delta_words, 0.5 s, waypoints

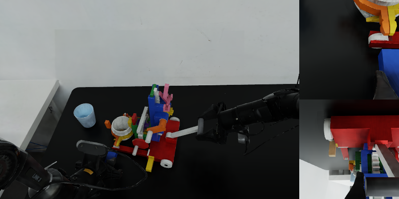R 143 502 337, -74 65 19, -25 0 -97, 67. L -161 582 271, 19 69 69, 97 -3 -23, 28. Camera 635, -3 73 68, 100 4 0

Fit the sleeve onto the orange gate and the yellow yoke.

R right 0 close 41 L right 5 down 2 away 16 tipaway 0 close 28
